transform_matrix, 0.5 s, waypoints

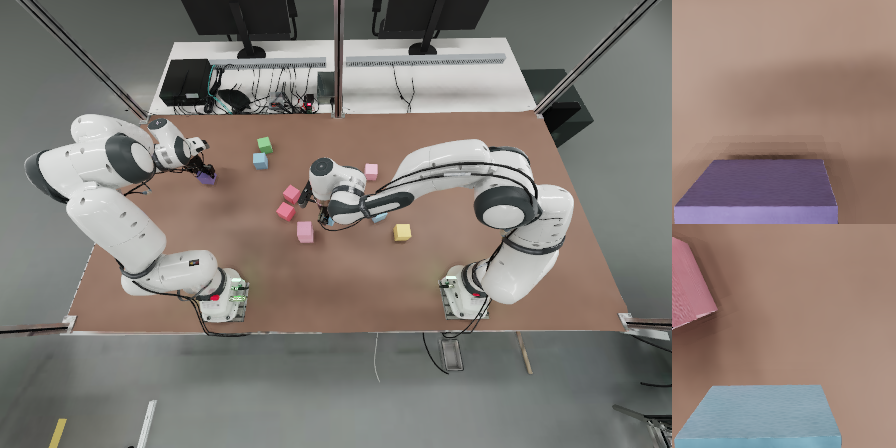R 271 58 130, -4 -2 -100, 93 -37 -3, 53. L 539 692 41, 0 2 -100, -13 -99 -2, 54. Camera -110 30 1031, 36 0 -93, -1 -100 0
right matrix: 0.371 0.928 -0.038 0.271 0.928 -0.372 -0.022 0.058 -0.034 -0.027 -0.999 0.130; gripper: 0.053
left matrix: 0.992 -0.126 -0.002 0.539 -0.126 -0.992 0.021 0.692 -0.004 -0.020 -1.000 0.041; gripper: 0.054

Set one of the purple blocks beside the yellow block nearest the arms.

right matrix: 0.063 0.998 0.001 0.232 0.998 -0.063 -0.001 0.055 -0.001 0.001 -1.000 0.111; gripper: 0.013
left matrix: 0.993 -0.117 -0.007 0.533 -0.117 -0.993 0.004 0.688 -0.008 -0.003 -1.000 0.131; gripper: 0.013
